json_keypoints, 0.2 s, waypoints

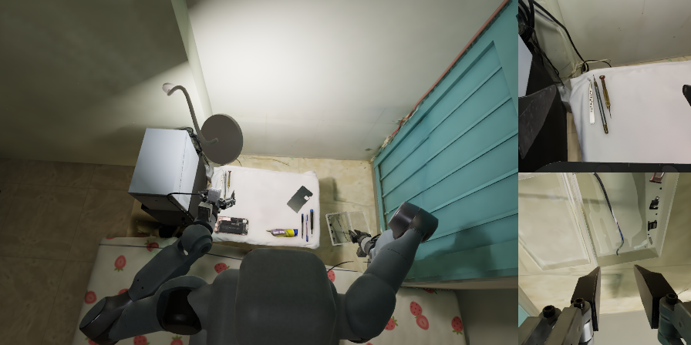R 357 -423 122, 52 14 -84, -12 99 9, 30. L 425 209 472, 82 -12 -56, -16 -99 -2, 101. Camera 35 45 1596, 38 1 -92, 6 -100 1
{"right": {"points": [294.4, -439.9, 223.4, 359.7, -447.6, 120.0, 353.9, -398.3, 124.6]}, "left": {"points": [326.1, 222.7, 538.8, 415.1, 148.6, 470.5, 434.1, 268.5, 473.0]}}

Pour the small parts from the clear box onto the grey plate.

{"right": {"points": [292.5, -469.8, 168.5, 362.7, -480.8, 68.7, 352.8, -432.2, 68.7]}}
